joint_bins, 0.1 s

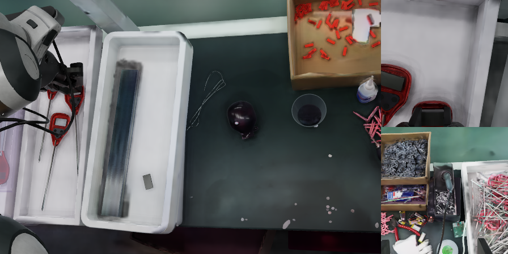R joints -2 -64 -10 -162 -6 128 -5, 353 -369 404, 49 0 -87, -3 -100 -2, 89. L joints 12 21 12 -120 -7 140 22, 532 540 114, 0 -1 -100, 11 -99 1, 27. Camera 261 51 985, 20 25 -95, 4 -97 -25

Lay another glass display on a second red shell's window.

128 128 128 128 128 128 128 255 128 128 128 128 128 128 127 22
